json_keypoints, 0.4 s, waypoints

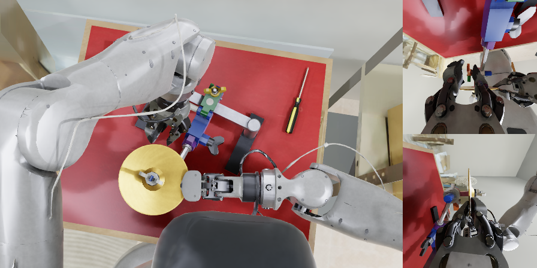R 246 68 211, -11 99 -2, -3 2 100, 4. L 344 125 169, -49 11 -86, -30 -95 5, 17. Camera 179 26 1255, 16 2 -99, 13 -99 0
{"right": {"points": [259.3, -50.9, 214.1, 246.3, 68.1, 199.4, 245.7, 68.6, 223.3]}, "left": {"points": [402.9, 111.8, 273.1, 338.4, 107.1, 170.3, 349.5, 142.6, 168.5]}}

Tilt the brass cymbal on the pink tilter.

{"right": {"points": [259.3, -50.9, 214.0, 246.2, 68.1, 201.3, 245.7, 68.5, 221.3]}, "left": {"points": [395.8, 113.9, 266.7, 331.4, 109.6, 163.9, 342.3, 144.4, 162.1]}}
